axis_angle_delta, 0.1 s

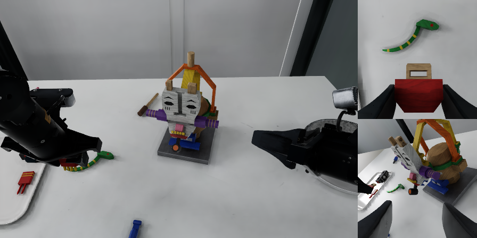R 278 -166 192, 66 69 -28, 50 -69 -52, 50. L 311 192 107, 31 -5 -95, -6 -100 3, 47. Camera -2 -21 470, 76 1 -65, 0 -100 -1

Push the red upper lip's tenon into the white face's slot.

right position: 0.0 0.0 0.0; rotation: 0.84 -0.21 -0.51 0.1; gripper: 5.0
left position: 0.0 -4.2 1.0; rotation: 0.00 -0.21 -0.98 4.5; gripper: 0.3
